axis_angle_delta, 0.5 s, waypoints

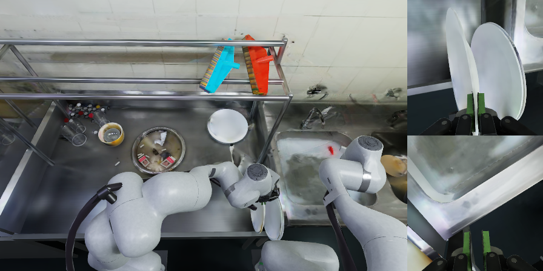R 289 -551 308, 0 -15 -99, -49 -86 13, 15. L 249 -248 217, 3 -28 -96, -2 -96 27, 6. Camera -97 35 1250, 57 -1 -82, -1 -100 0

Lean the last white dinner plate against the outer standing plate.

right position: 0.0 0.0 0.0; rotation: -0.16 -0.72 -0.67 0.1; gripper: 1.5
left position: -1.2 -1.4 -0.5; rotation: 0.25 0.84 0.49 2.6; gripper: 0.0
